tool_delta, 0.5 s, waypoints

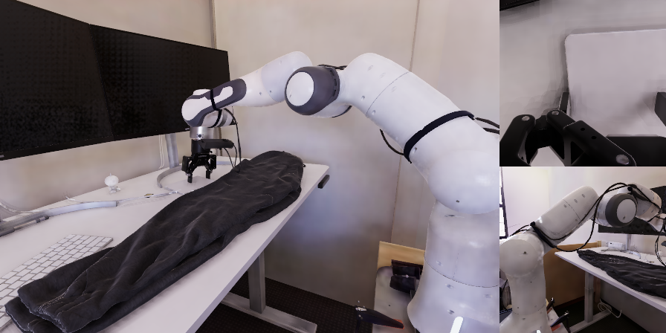R -212 290 921, -13 99 -6, -66 -13 -74, 83. Camera 297, -1 25 97, 100 4 0

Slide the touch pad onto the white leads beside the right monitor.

R510527506499498501501
